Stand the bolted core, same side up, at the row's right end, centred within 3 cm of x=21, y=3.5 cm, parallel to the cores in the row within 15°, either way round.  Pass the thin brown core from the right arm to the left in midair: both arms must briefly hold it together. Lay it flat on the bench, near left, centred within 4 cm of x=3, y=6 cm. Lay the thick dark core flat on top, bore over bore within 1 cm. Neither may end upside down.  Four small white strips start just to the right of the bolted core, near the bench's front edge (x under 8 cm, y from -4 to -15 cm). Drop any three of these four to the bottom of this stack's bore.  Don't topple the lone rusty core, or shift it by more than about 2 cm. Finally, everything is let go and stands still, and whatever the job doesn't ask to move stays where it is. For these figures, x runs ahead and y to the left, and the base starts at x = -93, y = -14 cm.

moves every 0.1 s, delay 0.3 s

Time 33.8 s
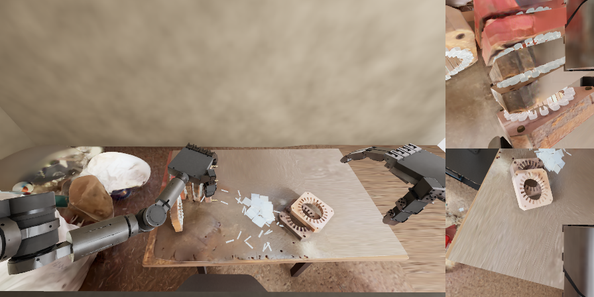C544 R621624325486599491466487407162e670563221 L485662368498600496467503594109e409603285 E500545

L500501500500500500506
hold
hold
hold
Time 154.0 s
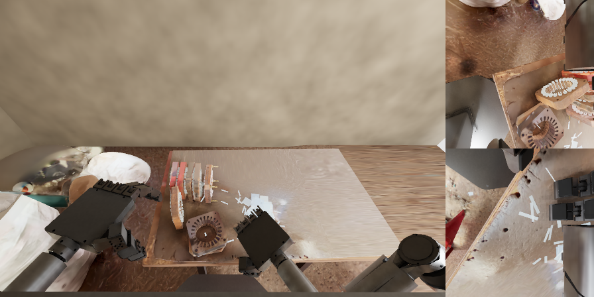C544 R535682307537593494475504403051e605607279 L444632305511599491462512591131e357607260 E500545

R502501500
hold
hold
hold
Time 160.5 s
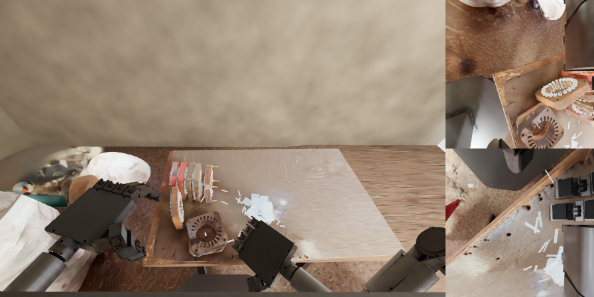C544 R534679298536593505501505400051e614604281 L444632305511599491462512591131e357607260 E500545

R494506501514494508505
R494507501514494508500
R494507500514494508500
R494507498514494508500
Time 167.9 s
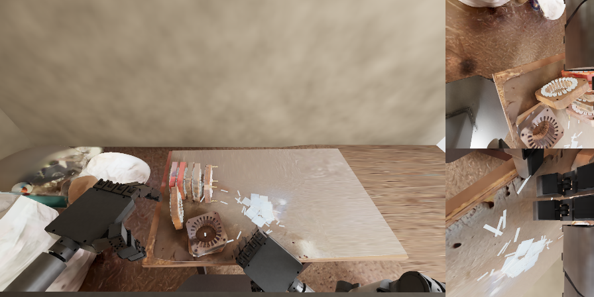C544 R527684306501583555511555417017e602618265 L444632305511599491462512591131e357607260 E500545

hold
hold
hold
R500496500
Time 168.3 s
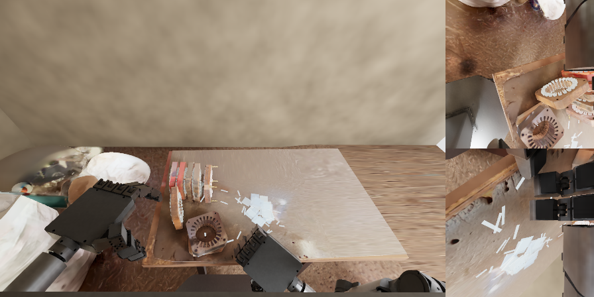C544 R527684307501583556511555417012e602617265 L444632305511599491462512591131e357607260 E500545

R501493500499501500500
R502491499497504499511
R502490497495506499511
R503490495492509499511
R504491494491512498507
R504492493490512497510
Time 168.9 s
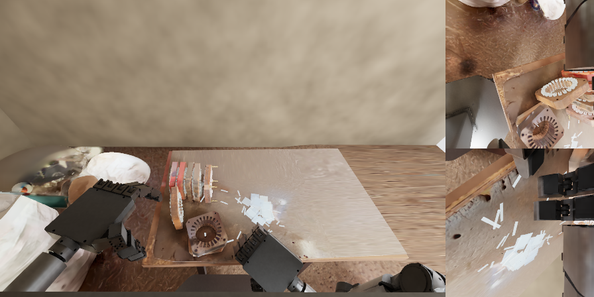C544 R527681306504585553509553415022e604616268 L444632305511599491462512591131e357607260 E500545

R504493492489513497507
R504493492489513498510
R503493491489513498507
R503495492490512498506
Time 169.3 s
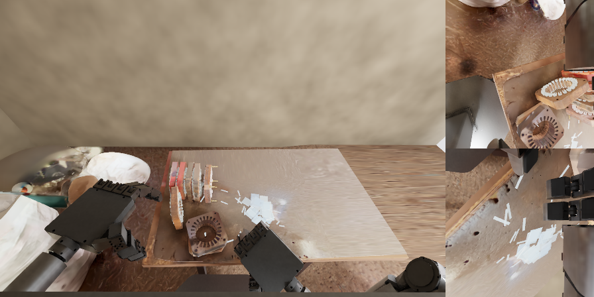C544 R529677304516590540495542409038e607614270 L444632305511599491462512591131e357607260 E500545

R502497492491511499500
R502498494493508499500
R501499494493508499500
R502500495494508498500
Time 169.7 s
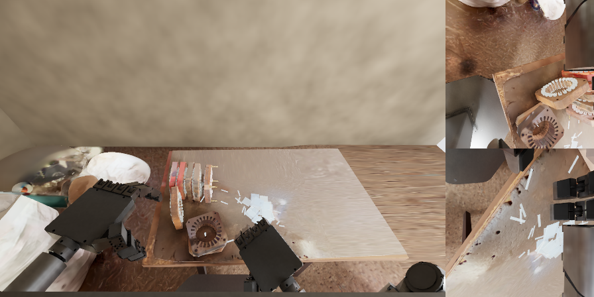C544 R531675301525594523479528406051e607615267 L444632305511599491462512591131e357607260 E500545

R501500495494507499500
R501500497495505500500
R501500497496505499500
R501500496496506499500
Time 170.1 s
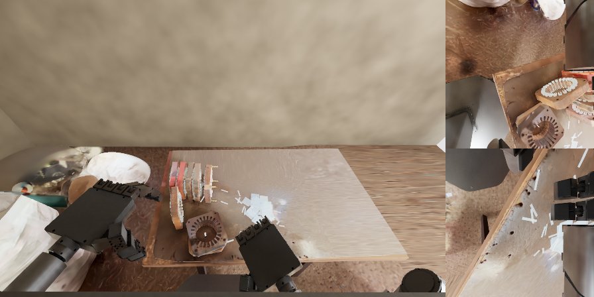C544 R532674299530595510469520407051e604617265 L444632305511599491462512591131e357607260 E500545

R501500496496505499500
R501500497496505499500
R501500498497504500500
R500500498497503500500
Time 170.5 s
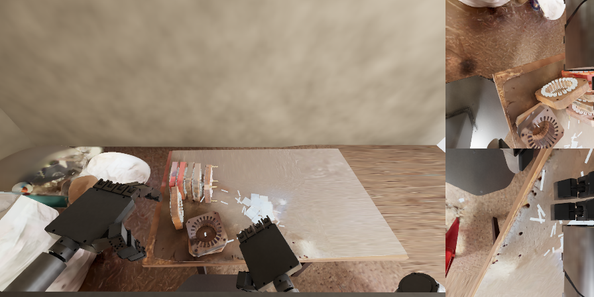C544 R533674298531595502461514409051e602618263 L444632305511599491462512591131e357607260 E500545

R501500498497503499500
R501500498498504499500
R501501498498504499500
R500500498497503499500
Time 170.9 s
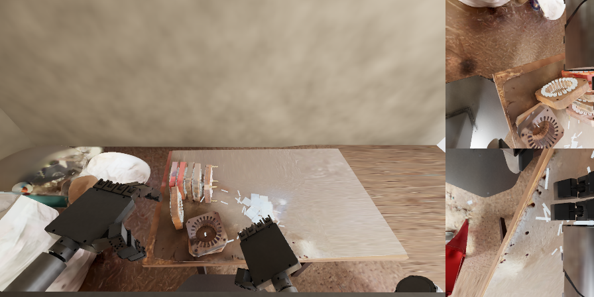C544 R533674297532595495456511411051e600618262 L444632305511599491462512591131e357607260 E500545

R500500498497503500500
R501500498497504500500
R501500498498503500500
R500500498498502500500
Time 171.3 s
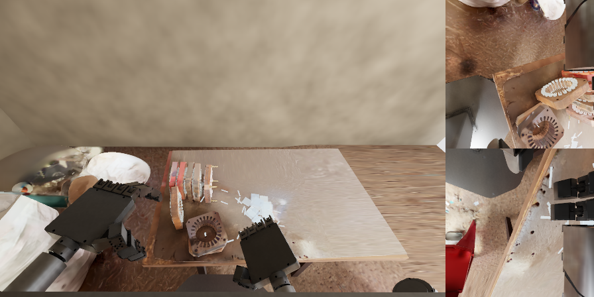C544 R534674296533594490452508413051e598618261 L444632305511599491462512591131e357607260 E500545

R501500498497503499500
R501500498497504499500
hold
hold
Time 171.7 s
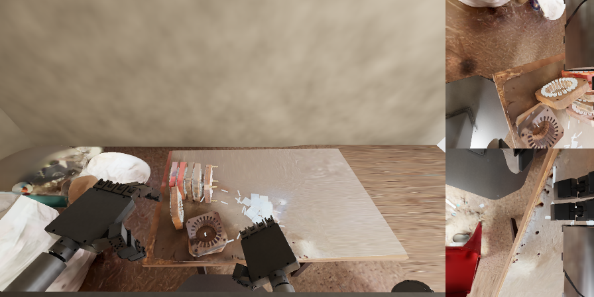C544 R534674295533593485448505415051e596618261 L444632305511599491462512591131e357607260 E500545

hold
hold
hold
R498502501
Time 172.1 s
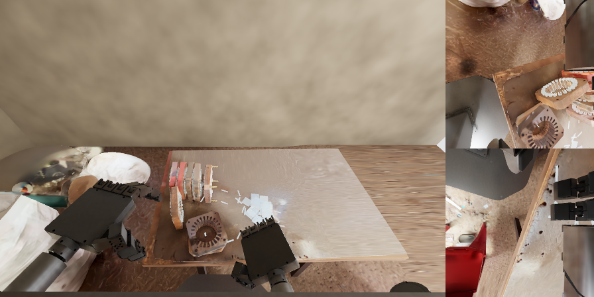C544 R534674295533593482446503416051e595618260 L444632305511599491462512591131e357607260 E500545

R497505502
R497505502500501500500
R498503502
R498503502
R499504502
R500504501
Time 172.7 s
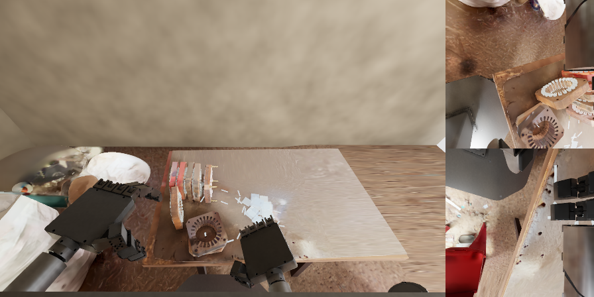C544 R534676296533593482445504417051e594618260 L444632305511599491462512591131e357607260 E500545

R500504501
R500503502
R500503501
R500503501
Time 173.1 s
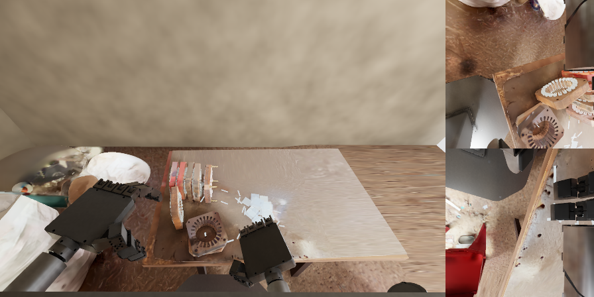C544 R533677297533593482445503417051e594618260 L444632305511599491462512591131e357607260 E500545

R500502501
R500502501
R499502501
R499502501
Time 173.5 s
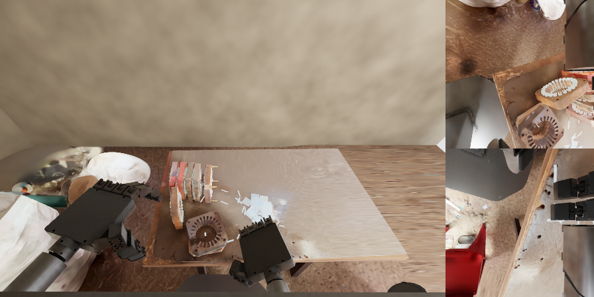C544 R533678297533593482445503417051e593618260 L444632305511599491462512591131e357607260 E500545

R500502501
R500502501
R500503501
R500503501
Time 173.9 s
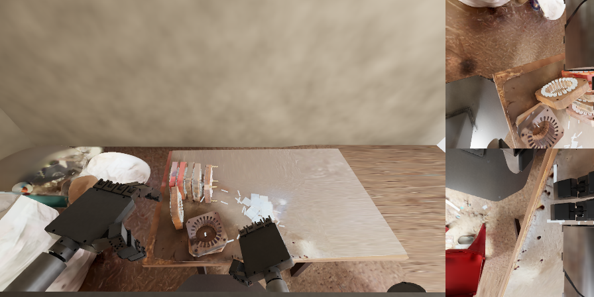C544 R533679297533593482445503417051e593618260 L444632305511599491462512591131e357607260 E500545

R500502501
R500502501
hold
hold
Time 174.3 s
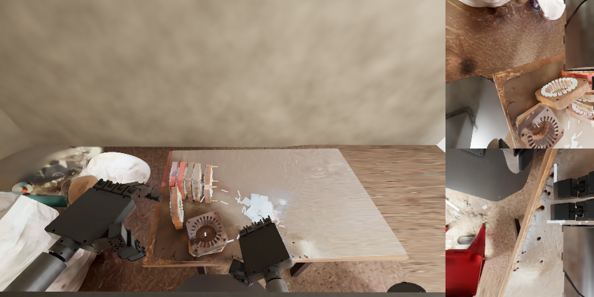C544 R533680298533593482445503417051e593618260 L444632305511599491462512591131e357607260 E500545

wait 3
R499501500
R499502501500501500500
R499502501
R498502501
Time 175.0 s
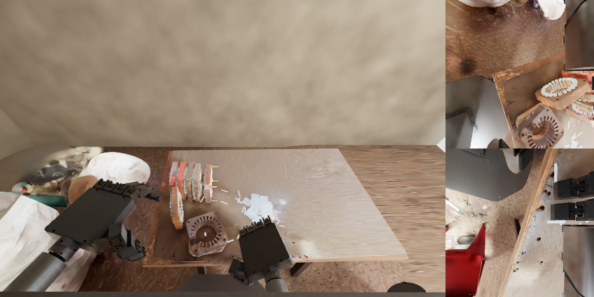C544 R533681298533593482445503417051e593618260 L444632305511599491462512591131e357607260 E500545

R498502501
R499502501500501500500
R499502501
R499502501
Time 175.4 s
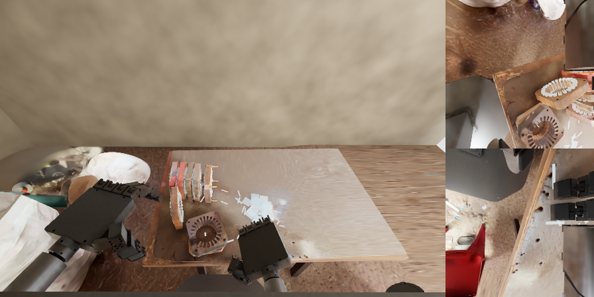C544 R532681299533593482444504417051e592618260 L444632305511599491462512591131e357607260 E500545

R499503501
R499503501
hold
hold
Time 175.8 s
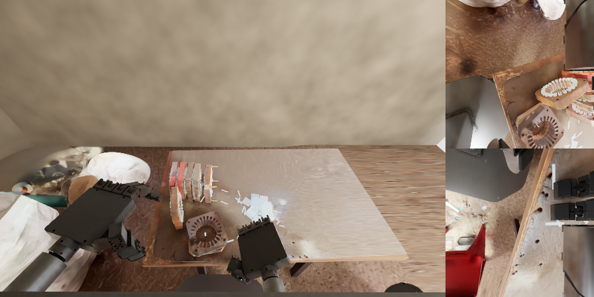C544 R532682299533593482443504418051e591618260 L444632305511599491462512591131e357607260 E500545

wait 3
R502500502500492500500
R504500504500484500500
R507501506500482499500
R507501507500483499500
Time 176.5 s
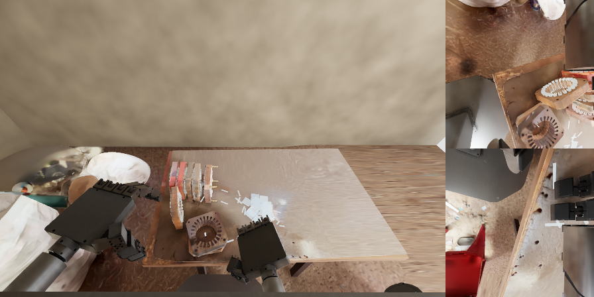C544 R532682299533593482445503416051e593618260 L444632305511599491462512591131e357607260 E500545

R507501508500483500500
R507501508500482500500
R507500509501482499500
R506500509501482499500
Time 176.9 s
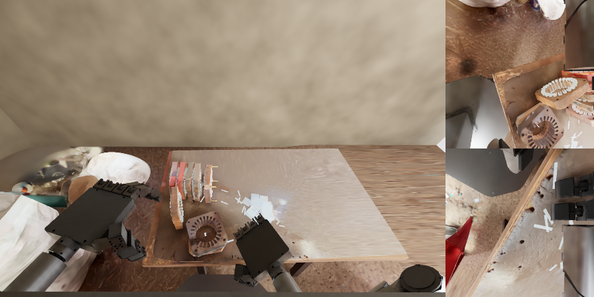C544 R533683301536593491469503405051e605615268 L444632305511599491462512591131e357607260 E500545

R506501509500483499500
R505501509500485499500
R505500508501490500500
R504500507501491500500
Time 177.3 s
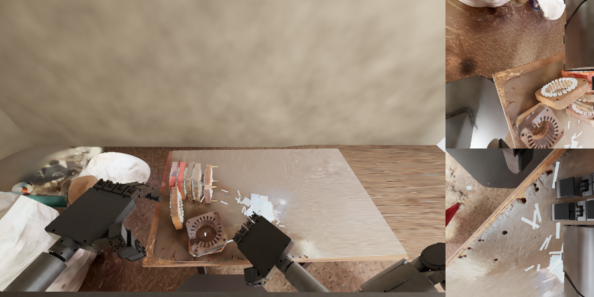C544 R534683303537593501496503400051e617608276 L444632305511599491462512591131e357607260 E500545

R503501506500489499500
R503501507500489499500
R503501506501493500500
R503501506501494500500e509497499
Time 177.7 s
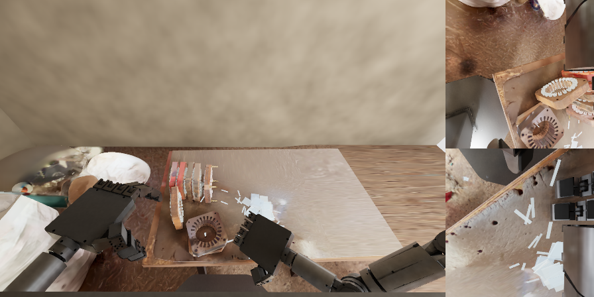C544 R535683305536593507514503401051e623601280 L444632305511599491462512591131e357607260 E500545

R501500504500493499500e509497498
R502500506500493499500
R502501504500493500500
R502501505501494500500
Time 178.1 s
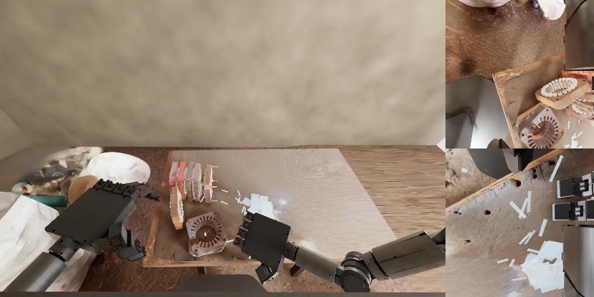C544 R536683307535593512526503403051e626597283 L444632305511599491462512591131e357607260 E500545

R502501504501497500500e505501497
R501501503500498499500e506504494
R501502502500498500500
R500501503500498500500
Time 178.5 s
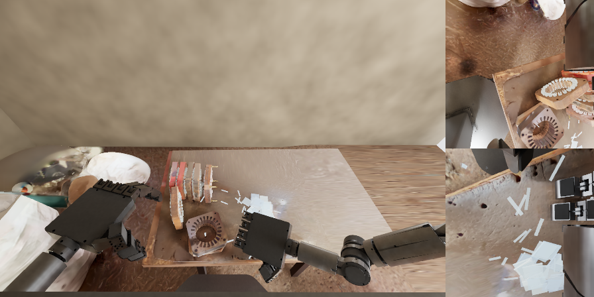C544 R537683308534593515535503406051e627594284 L444632305511599491461512591131e357607260 E500545

R501501504500498500500
R501501503500498500500
R500500503500498499500e503502497
R500500503500497499500e504503496
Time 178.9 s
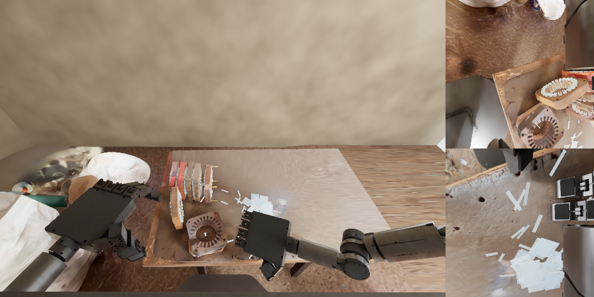C544 R537683309533593516537503407051e628594283 L444632305511599491462512591131e357607260 E500545

R501501503
R501501503501498500500
R500500503
R500500502
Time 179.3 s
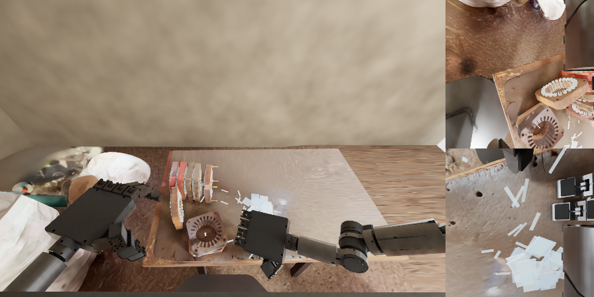C544 R537683310533593517541503409051e628594283 L444632305511599491462512591131e357607260 E500545

hold
hold
hold
hold
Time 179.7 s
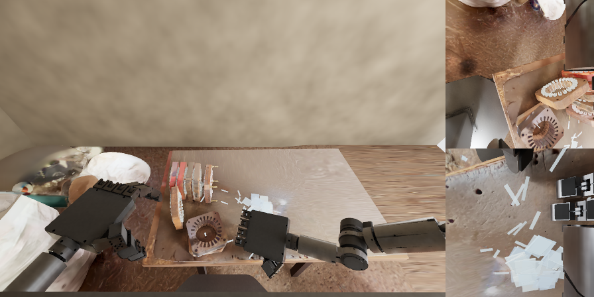C544 R537683311533593518542503409051e628593284 L444632305511599491462512591131e357607260 E500545

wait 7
R500495500
R500491500
R500484500
R500479500
R500484500e513503491
R500491500e510507490
R500497500
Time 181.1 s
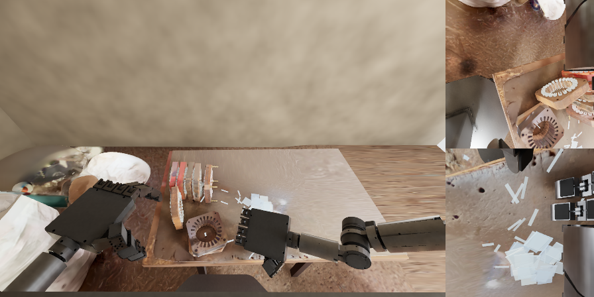C544 R537679311533592519542503409052e630592283 L444632305511599491462512591131e357607260 E500545

hold
hold
hold
R497499499500500501500e499501500
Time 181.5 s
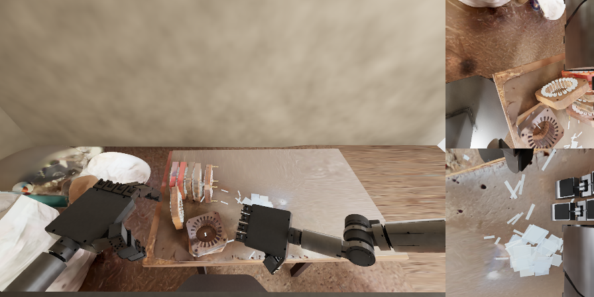C544 R537675311533592519542503409052e633593281 L444632305511599491462512591131e357607260 E500545

R490496498500501504500e497503500
R481492497500503507500e493507499
R473489495500504509500e488511498
R467487495499506511500e484514498
R465485496499509513500e481516497
R467485499499512513500e479518495
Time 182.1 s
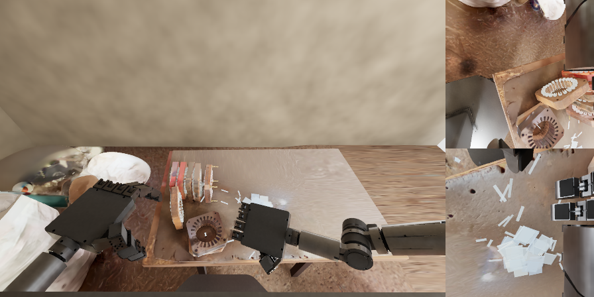C544 R531672311527595519539507408052e631595281 L444632305511599491462512591131e357607260 E500545

R472487500499514511500e477519493
R478490502498517510500e475519491
R486496502497519507500e473519489
R495502501497521504500e472519486
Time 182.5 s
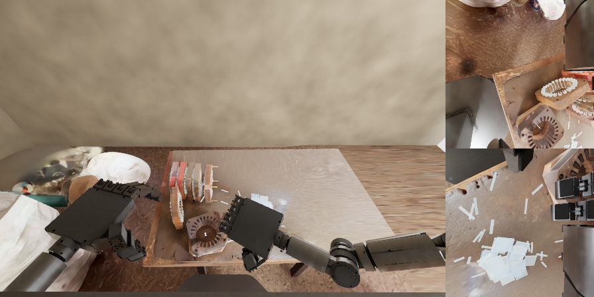C544 R518665311512598516523513403052e623601279 L444632305511599491462512591131e357607260 E500545

R503508498496522501500e472518485
R510514493494522497500e472516484
R516517488493521494500e473514483
R520518482493519492500e475512482
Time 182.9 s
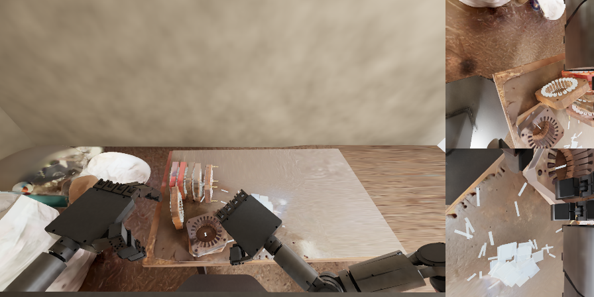C544 R514664313507599510491511401052e612609274 L444632305511599491462512591131e357607260 E500545

R522518478493517490500e477510483
R522516476493515490500e478508484
R521513476494512490500e482506486
R518509478494509491500e485504488
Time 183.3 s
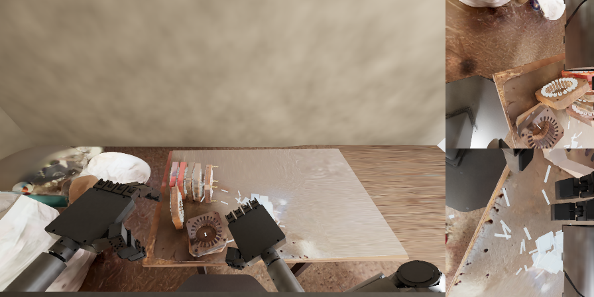C544 R522671309519598497462505408052e601615268 L444632305511599491462512591131e357607260 E500545

R513506482495507493500e489503491
R507503489498504496500e493502495
R502501495e497501498
hold
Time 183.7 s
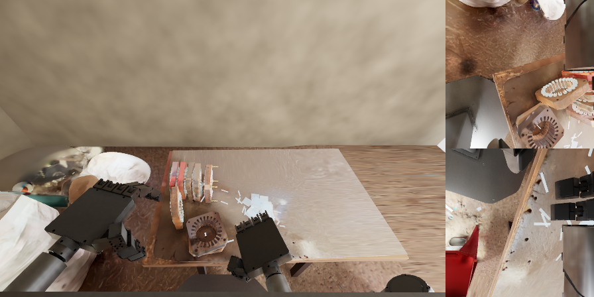C544 R531676299531594484448503415052e594617263 L444632305511599491462512591131e357607260 E500545

hold
hold
hold
R500502500
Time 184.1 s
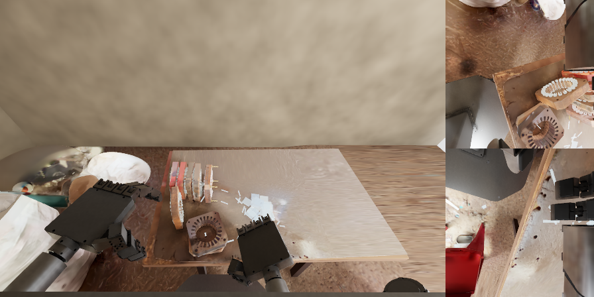C544 R532677297533593483446504416052e593617262 L444632305511599491462512591131e357607260 E500545

R500503500
R500503500500501500500
R500503500
R500503500
R500503500499501500500
hold
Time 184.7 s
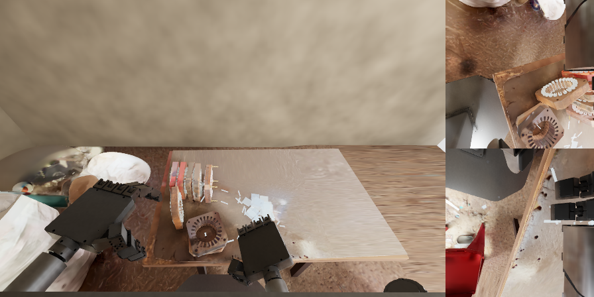C544 R532677298533593483445504417052e592617261 L444632305511599491462512591131e357607260 E500545

R499501500
R500502501
R500502501
R500502501
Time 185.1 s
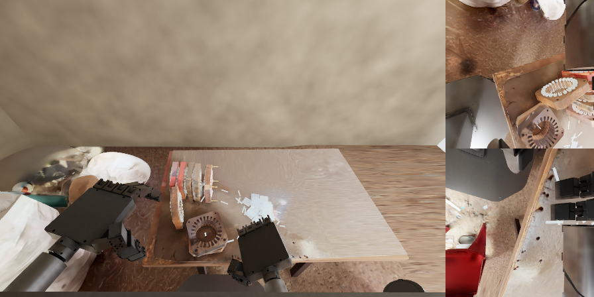C544 R532678297533593482444503417052e592617261 L444632305511599491462512591131e357607260 E500545

R499502501
R500502502
R500502502
R500503501
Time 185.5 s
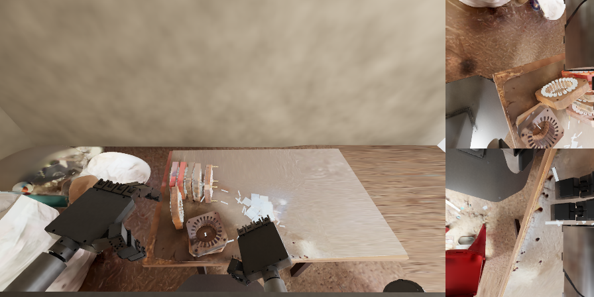C544 R532679298533593481444503417052e592617261 L444632305511599491462512591131e357607260 E500545

R500502500
hold
hold
hold
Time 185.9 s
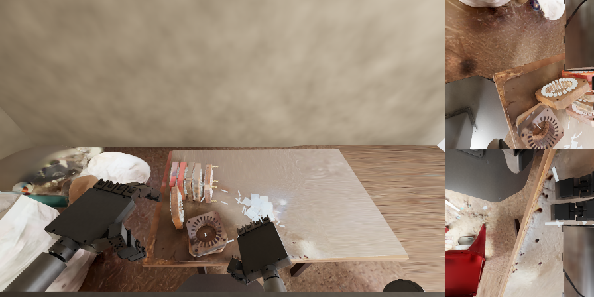C544 R532680298533593481444503417052e592617261 L444632305511599491462512591131e357607260 E500545

hold
R499501501
R499502501
R499502501501501500500
R498502501
R499502500
hold
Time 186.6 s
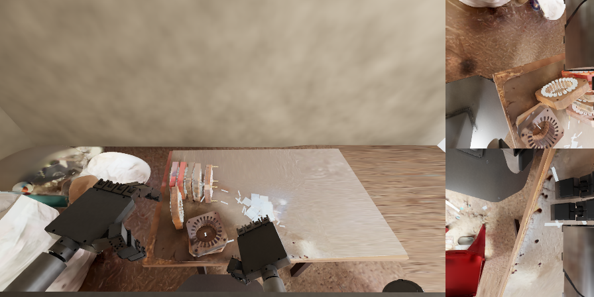C544 R532681299533593482444503417052e591617261 L444632305511599491462512591131e357607260 E500545

R500501501
R499502501
R500503501
R500502501
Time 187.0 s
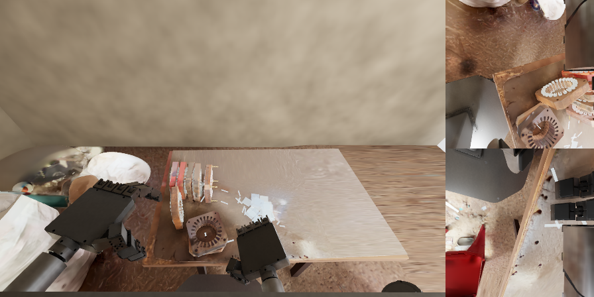C544 R531681299532593482443504418052e590617260 L444632305511599491462512591131e357607260 E500545

hold
hold
hold
hold
